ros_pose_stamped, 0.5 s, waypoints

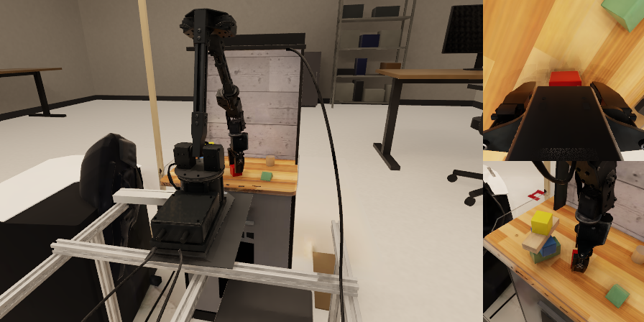R 261 -22 30, 0 0 -100, -89 -46 0, 51. Camera -522 -177 341, 92 16 -35, 17 -99 -1
pose: {position: {x: 0.2609, y: -0.0223, z: 0.0301}, orientation: {x: 0.855, y: -0.519, z: -0.001, w: 0.002}}
gripper: {position: 0.0514}

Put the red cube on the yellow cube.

pose: {position: {x: 0.2594, y: -0.0218, z: 0.0220}, orientation: {x: 0.855, y: -0.519, z: -0.006, w: 0.003}}
gripper: {position: 0.0191}
